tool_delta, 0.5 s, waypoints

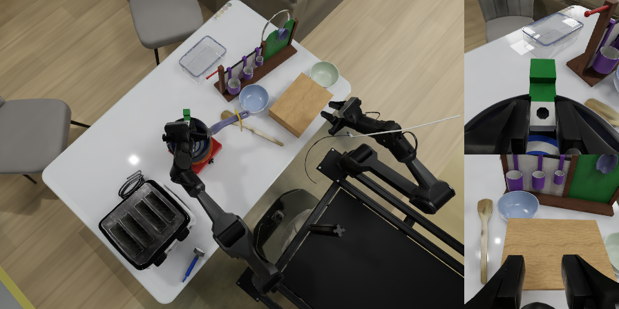R 346 910 399, -60 54 59, 66 -8 74, 29. L -165 953 360, -2 49 87, 100 -1 3, 20. Camera 1154, 0 97 25, 100 0 0

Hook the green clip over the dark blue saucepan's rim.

R500500500500500500501 L487499507500499501480
